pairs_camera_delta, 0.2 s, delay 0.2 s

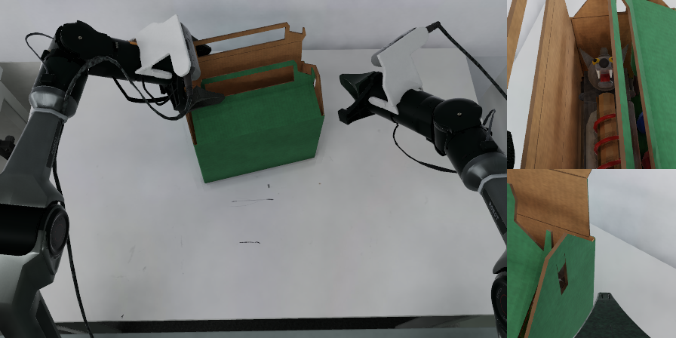R 159 -148 773, -54 -43 72, 79 -56 25, 0. L -75 -157 756, 77 1 64, 26 91 -33, 93. Camera 850, -1 -42 -91

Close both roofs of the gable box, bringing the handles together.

R: position x=+0 y=+0 z=+0 rotation rx=+0.0 ry=-0.1 rz=+0.0 | L: position x=+6 y=+16 z=-2 rotation rx=-0.7 ry=-0.5 rz=+0.3 grip=-15
